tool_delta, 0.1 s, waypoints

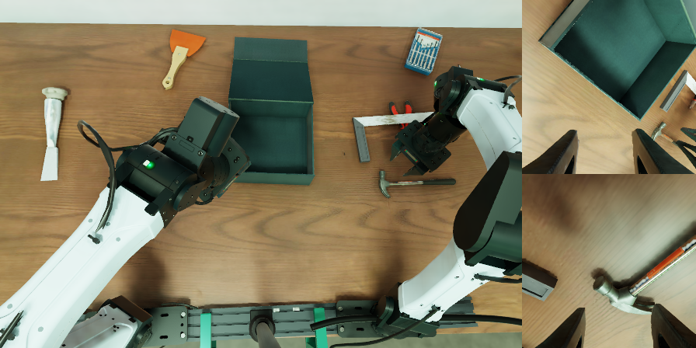R 343 720 271, -17 98 -11, 63 2 -77, 40. L -27 585 215, 33 87 38, 65 -50 57, 35. Camera 785, 3 95 32, 100 -4 0

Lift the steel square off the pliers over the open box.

R498466487497515463508 L500500500500500499501
